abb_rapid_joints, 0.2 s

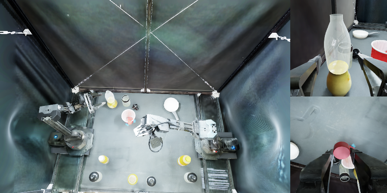R joints -3 22 -43 1 111 -117, 19 -16 299, 0 -1 -100, -42 91 -1, 27. L joints 102 4 64 78 -85 -21, 279 308 164, 42 -91 -1, -91 -42 0, 66. Camera -221 8 1250, 44 -1 -90, 3 -100 2
T_ROB_R: MoveAbsJ [-2.7,22.1,-43.3,0.8,110.8,-116.6], vmax, fine, tool0;
T_ROB_R: g_MoveTo 27.0;
T_ROB_L: MoveAbsJ [102.4,4.2,64.5,78.4,-84.7,-20.8], vmax, fine, tool0;
T_ROB_L: g_MoveTo 65.7;

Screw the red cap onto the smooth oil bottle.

T_ROB_R: g_MoveTo 0.0;
T_ROB_L: MoveAbsJ [98.1,5.2,62.8,74.4,-83.0,-21.1], vmax, fine, tool0;
T_ROB_L: g_MoveTo 67.2;
